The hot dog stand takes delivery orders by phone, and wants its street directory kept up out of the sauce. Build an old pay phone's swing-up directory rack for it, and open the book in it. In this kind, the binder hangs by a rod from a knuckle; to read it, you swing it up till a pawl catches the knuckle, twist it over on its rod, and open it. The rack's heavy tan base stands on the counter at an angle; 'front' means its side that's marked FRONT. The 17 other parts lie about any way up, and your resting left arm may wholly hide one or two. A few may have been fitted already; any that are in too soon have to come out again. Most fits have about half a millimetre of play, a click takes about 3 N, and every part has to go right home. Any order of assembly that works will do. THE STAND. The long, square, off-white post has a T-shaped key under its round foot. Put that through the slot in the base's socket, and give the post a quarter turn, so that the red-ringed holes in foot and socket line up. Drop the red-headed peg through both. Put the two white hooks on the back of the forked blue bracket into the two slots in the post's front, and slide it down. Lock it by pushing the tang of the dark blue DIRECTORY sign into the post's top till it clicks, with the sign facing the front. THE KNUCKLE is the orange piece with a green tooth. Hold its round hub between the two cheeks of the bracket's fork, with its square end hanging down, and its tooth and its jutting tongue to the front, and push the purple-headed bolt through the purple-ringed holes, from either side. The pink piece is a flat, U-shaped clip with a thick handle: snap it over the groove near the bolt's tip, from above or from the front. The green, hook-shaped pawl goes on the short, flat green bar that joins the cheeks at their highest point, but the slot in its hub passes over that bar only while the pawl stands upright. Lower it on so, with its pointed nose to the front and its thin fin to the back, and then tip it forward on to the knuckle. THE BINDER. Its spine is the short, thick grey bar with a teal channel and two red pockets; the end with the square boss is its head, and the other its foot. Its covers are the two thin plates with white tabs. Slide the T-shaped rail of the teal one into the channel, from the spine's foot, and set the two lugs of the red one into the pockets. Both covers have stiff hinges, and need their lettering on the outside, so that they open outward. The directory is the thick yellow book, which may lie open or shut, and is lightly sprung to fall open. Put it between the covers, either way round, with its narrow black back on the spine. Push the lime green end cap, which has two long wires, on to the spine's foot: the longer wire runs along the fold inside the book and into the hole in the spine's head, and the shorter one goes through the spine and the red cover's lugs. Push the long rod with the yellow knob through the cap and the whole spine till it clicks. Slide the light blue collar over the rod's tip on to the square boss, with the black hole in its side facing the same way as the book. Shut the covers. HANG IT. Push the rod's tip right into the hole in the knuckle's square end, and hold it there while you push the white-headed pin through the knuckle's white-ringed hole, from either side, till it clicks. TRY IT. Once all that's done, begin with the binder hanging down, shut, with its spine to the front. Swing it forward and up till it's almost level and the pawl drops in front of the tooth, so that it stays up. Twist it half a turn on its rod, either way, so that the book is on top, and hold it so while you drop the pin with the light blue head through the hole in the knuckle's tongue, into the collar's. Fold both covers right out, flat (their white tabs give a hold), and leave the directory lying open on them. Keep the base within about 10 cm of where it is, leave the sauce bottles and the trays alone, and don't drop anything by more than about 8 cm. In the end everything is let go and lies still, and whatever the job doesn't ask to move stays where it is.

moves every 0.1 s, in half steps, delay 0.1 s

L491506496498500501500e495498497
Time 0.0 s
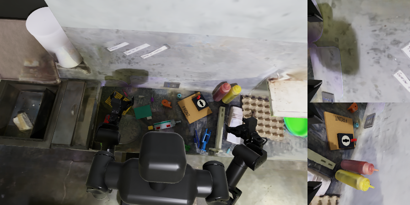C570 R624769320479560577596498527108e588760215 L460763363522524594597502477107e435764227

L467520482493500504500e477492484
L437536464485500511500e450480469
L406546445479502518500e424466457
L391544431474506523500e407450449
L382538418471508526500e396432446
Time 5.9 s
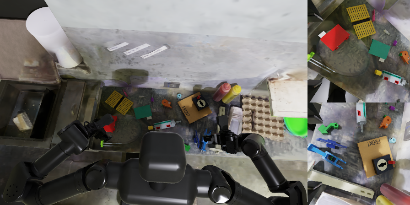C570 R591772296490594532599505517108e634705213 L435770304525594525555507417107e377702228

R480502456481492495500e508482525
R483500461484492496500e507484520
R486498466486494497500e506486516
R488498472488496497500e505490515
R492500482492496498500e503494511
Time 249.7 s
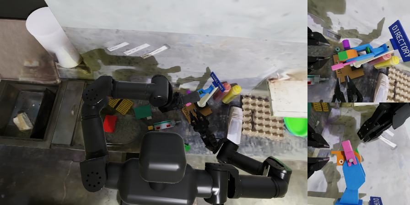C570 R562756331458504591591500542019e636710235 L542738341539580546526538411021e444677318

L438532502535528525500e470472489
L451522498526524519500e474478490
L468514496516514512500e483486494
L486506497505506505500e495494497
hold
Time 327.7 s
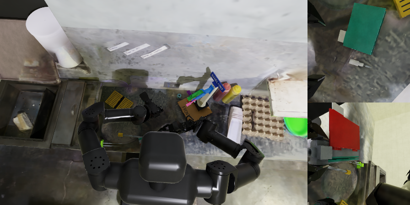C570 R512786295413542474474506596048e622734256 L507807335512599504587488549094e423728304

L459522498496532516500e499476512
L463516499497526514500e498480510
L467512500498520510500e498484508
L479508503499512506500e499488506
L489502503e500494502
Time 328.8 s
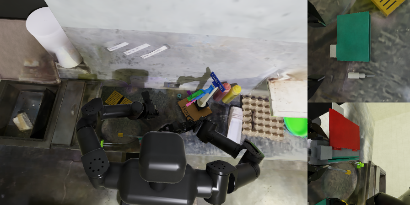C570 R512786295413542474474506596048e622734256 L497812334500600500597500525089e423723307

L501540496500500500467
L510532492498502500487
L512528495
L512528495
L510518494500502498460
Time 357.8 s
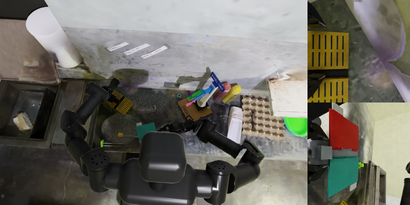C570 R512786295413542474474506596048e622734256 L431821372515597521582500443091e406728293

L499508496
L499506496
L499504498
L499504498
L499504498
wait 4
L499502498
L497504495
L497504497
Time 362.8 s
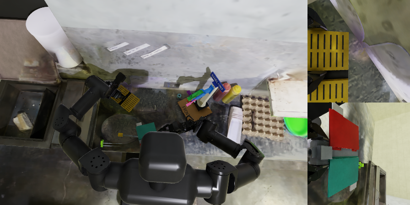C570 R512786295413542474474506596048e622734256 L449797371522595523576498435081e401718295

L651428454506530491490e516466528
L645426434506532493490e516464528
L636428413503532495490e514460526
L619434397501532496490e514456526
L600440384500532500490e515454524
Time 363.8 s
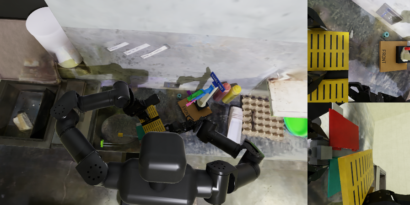C570 R512786295413542474474506596048e622734256 L496768324532595507539494408081e406697304

L493482410497518514490e510466509
L490486423497516512490e512472509
L491490444498514508490e509478506
L494496466499510506490e507488504
L499500485e507496506
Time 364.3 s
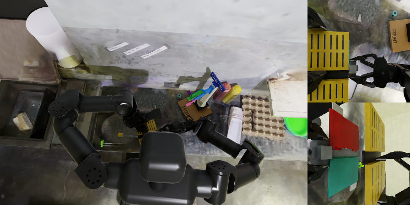C570 R512786295413542474474506596048e622734256 L493764305524597501528494404081e407690305

L504500493
L504500493
L504502493
L504502493
L503502495
L503500497
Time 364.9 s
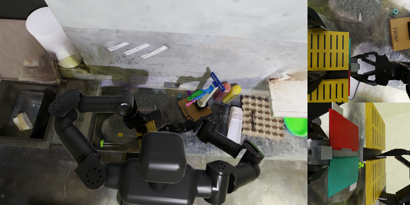C570 R512786295413542474474506596048e622734256 L493764304523597501527494404081e407690306

hold
hold
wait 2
L500530498
L501552496
L501544488
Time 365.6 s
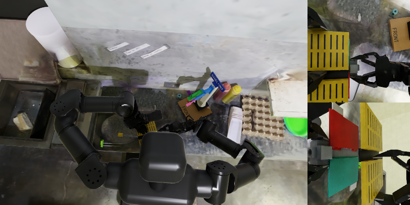C570 R512786295413542474474506596048e622734256 L493767304523597502526495404081e408691306

L502534490
L503534495
L502534492
L501528494
L500522498
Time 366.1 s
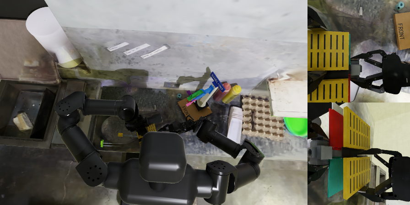C570 R512786295413542474474506596048e622734256 L493776303523597501526495403081e408698306

L500512498
L500510498
L502512500
L502516499
L502516499
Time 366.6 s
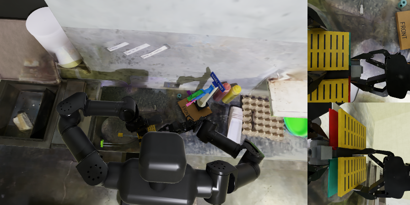C570 R512786295413542474474506596048e622734256 L494779303523597501526495404081e409700306

L500514498
L500508500
hold
hold
hold
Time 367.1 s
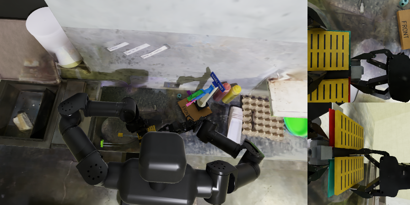C570 R512786295413542474474506596048e622734256 L494781302523597500526494404081e409701306

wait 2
L502504500
L501508502
L500510500
L500510500
L500506498
hold
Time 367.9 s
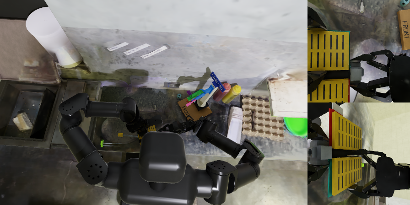C570 R512786295413542474474506596048e622734256 L494783303523597500526494404081e409702306

hold
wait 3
L500500500500498498514
L500500500500498498509
L496500499500500500507
L495500503
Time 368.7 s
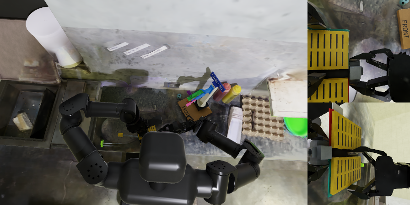C570 R512786295413542474474506596048e622734256 L494784302524597500526494404089e409703306

L497500503
hold
hold
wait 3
L476468513
L455434524
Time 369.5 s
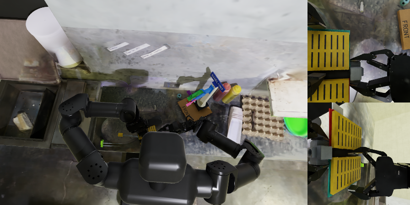C570 R512786295413542474474506596048e622734256 L493783302523597500526494404089e408702305

L443440532
L439462524504502501500
L438476518
L439484516502504500460
L431492512501506502460
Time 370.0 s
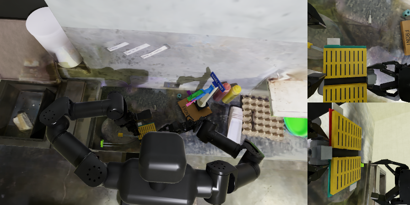C570 R512786295413542474474506596048e622734256 L478772308523597500525494403085e396695296

L433496506501506502465
L436502503501506502485e458486445
L432508500500506502495e458486436
L435510499499506504500
L433514494499506504500
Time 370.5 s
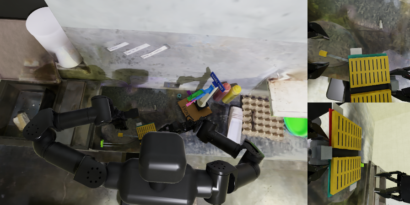C570 R512786295413542474474506596048e622734256 L461773311521598500519496402046e385693281

L434518492500506502500
L437520489500504502500
L438524485498506501500
L436528483498506501500
L439530479498504501500
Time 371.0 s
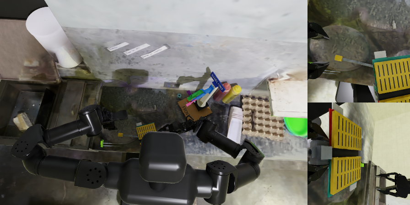C570 R512786295413542474474506596048e622734256 L444777311518598501513498401046e377695262

L442534478498504501500
L438538477497504503500
L440538475497504503500
L445540470498504501500
L444544466498504501500
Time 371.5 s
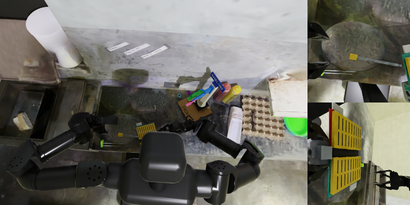C570 R512786295413542474474506596048e622734256 L429784307516599501507499400046e375696246

L447544465497504503500
L454544460497504503500
L461546456500504502500
L466544455500504502500
L479530468
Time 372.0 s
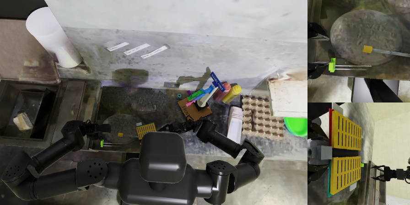C570 R512786295413542474474506596048e622734256 L417795299514599501502500400046e375694236

L488524472498502501500
L492522473
L492524471498502501500
L493520476
L496516481
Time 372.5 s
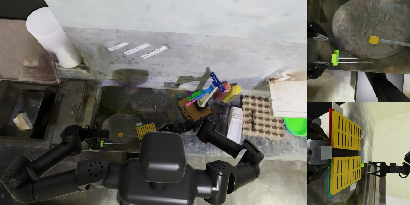C570 R512786295413542474474506596048e622734256 L414800293513599500500500400046e376693233

L496512483500502500500
L497512485
L495512485
L497512487
L497510489498502501500
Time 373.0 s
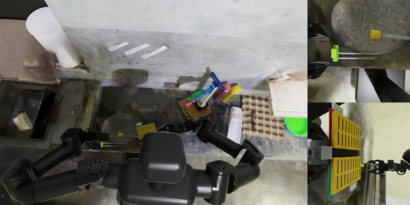C570 R512786295413542474474506596048e622734256 L414803290513599500499500400046e376692232

L498506491
L501504496
hold
hold
L502502499
L502502499
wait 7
L504520499
L508538500
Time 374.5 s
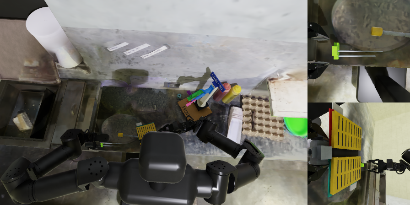C570 R512786295413542474474506596048e622734256 L413805289512599499498499400046e376693233

L507538498
L503530497
L500526498
L502524499
L500514498500498500460
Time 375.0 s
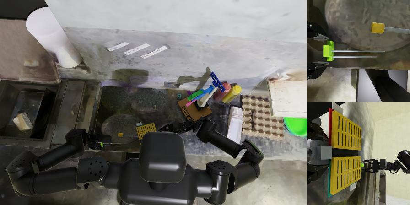C570 R512786295413542474474506596048e622734256 L415813289513599499498499400046e375695239

L500504498500498500460
L498500500500500502465
L498500500500500502477
L498500500500500500477
L498500500500500500477
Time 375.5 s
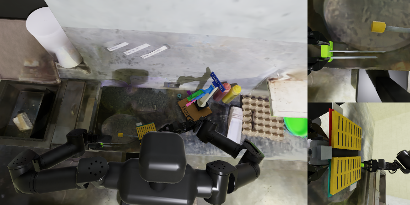C570 R512786295413542474474506596048e622734256 L415814288512599499498499400024e375696240

L500470510
L501440521
L506422543
L510422552
L508452537
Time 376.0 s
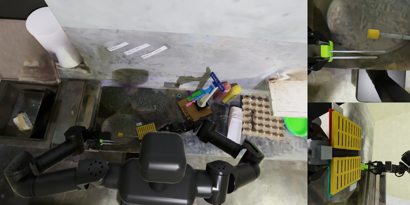C570 R512786295413542474474506596048e622734256 L416803293512599497497497400024e375694237

L500482516
L496496501
L496496499
L496496499
hold
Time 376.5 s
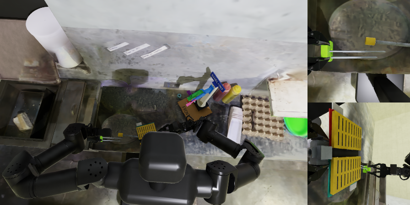C570 R512786295413542474474506596048e622734255 L417799296512599498498499400024e375694237

hold
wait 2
R505500503500504500490 L509496506
R509500504500506500490 L518490512502502499490
R511498505502508499490 L526488519503506497490
R509498504504508501490 L530488520502508499490
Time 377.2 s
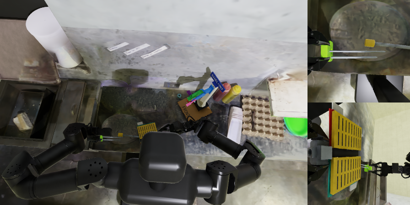C570 R513786296413543477477506597048e623733255 L418798297512599499499500400024e375694237

R511500505502506500490 L530490520502508499490
R511500505502506499490 L531490518503508497490
R513500507502508499490 L529490517500506498490
R511500505502506500490 L531488518500506498490
R511500505502506500490 L532488520503508497490
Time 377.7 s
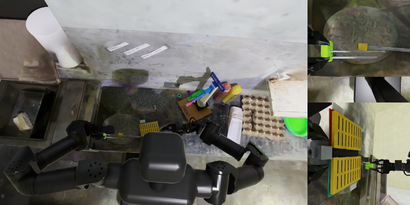C570 R516786297412544483484504599048e625731252 L424795301514599500495501400024e375695241

R511498507502508500490 L530488520503508497490
R511498505502508500490 L531490518500506498490
R511498505502506500490 L531490518502506499490
R511498505502506500490 L529490517502508499490
R509498506504506501490 L529490517500508498490
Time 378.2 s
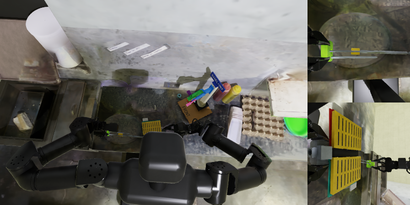C570 R519786299411544490490502599048e627729250 L429792305515599501491502400024e375696246

R509498504504506501490 L531490518500506498490
R511498505502506499490 L530490520502506499490
R513498505502508499490 L530490520503508497490
R511498505502508500490 L532490520503508497490
R511500505502506500490 L530490520502506499490
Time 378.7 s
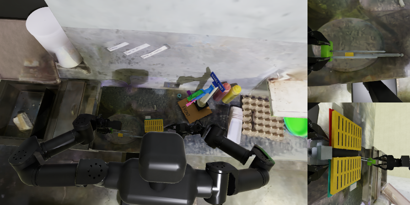C570 R521786300410544497496500600048e629727247 L435790308517599501487503401024e375697251

R511498505504506501490 L530490520502506499490
R509498504504506501490 L527492515502508499490
R509500504502506500490 L527494515502508499490
R509498504502506500490 L529494517502506499490
R511498507502508499490 L532492520503506497490
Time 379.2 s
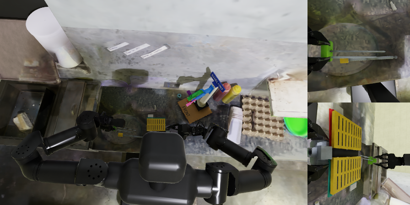C570 R524786302410544503502498600048e630725245 L441788312518598502484505401024e376697257

R511498507504508499490 L530492520503506497490
R513498505504506501490 L530492520502506499490
R513498505502506500490 L530492520502508499490
R513502507502508499490 L530492520502508499490
R509500504502506500490 L523496514
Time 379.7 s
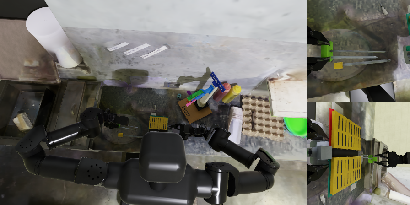C570 R527786303411544510509496600048e631723244 L447786316520598503480507402024e378698264

R508498502502504500490 L525496516500506498490
R511498507502506500490 L529496517502506499490
R513498507504508499490 L530494520502506499490
R513498505504508499490 L531494518502508499490
R511498505502508500490 L530494520502508499490
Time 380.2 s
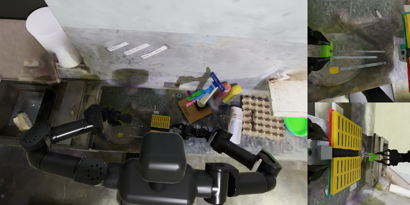C570 R530786305412544516515493599048e632721242 L452784320521598503477508403024e380698270

R511498507502508500490 L533496518503506497490
R511498505504506501490 L532496520503506497490
R509498504 L523496514500506498490
R509500504502506499490 L525496514500506498490
R513500507502508499490 L529496515502506499490
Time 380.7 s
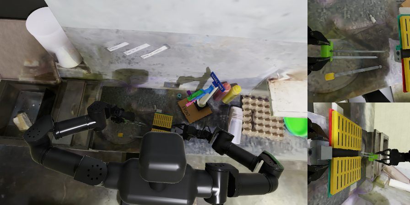C570 R532786306413544522520492598048e633719240 L458783324523597503474509404024e382698275

R513500505502506500490 L533496518502508499490
R511498507504506501490 L531498518502506499490
R513500507504508499490 L527498515502506499490
R511500505502506499490 L526498512500506498490
R508498502502504500490 L524498512
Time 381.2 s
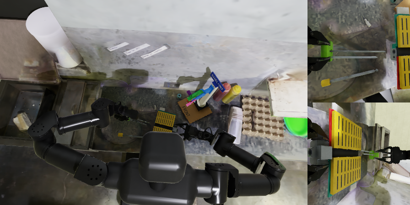C570 R535787308415544528527489596048e634717239 L463782327525597504470511405024e385699281

R505496503502504500490 L524498512502504499490
R505498503 L519498509
R505498503502504500490 L517498506500504500490
R505498503 L519500509500504500490
R505498503502504500490 L519500509502506499490
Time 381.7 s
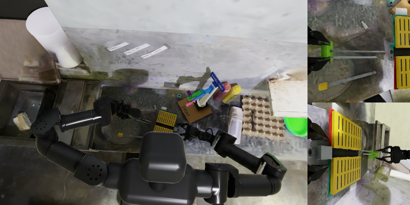C570 R537787308416543532530489595048e634716239 L466782329525597504469512406024e387699284

R505498503 L517500508
R505498503 L517500506
R503498503502502500490 L517500506
R505500503 L517500506
R505500503502502499490 L515500506500504498490
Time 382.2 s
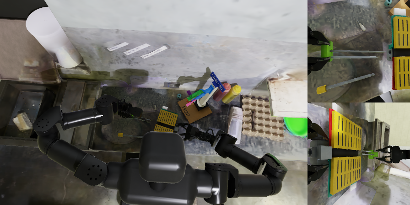C570 R538786309416543534532488594048e635716238 L469782331526597504468513406024e388699286

R505500503 L517500506
R506498501502504500490 L515500506
R506498501 L518500504500504500490
R504500501 L516500504
R503500503500502498490 L516500504500504498490
